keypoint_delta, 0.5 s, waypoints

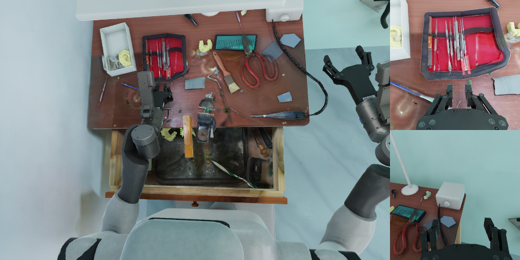R 264 748 293, -24 25 94, 97 1 25, 72. L -243 929 287, -1 63 77, 100 1 1, 20. Camera 973, -14 98 15, 99 14 0

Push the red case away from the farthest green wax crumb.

L492505519507510491498510492
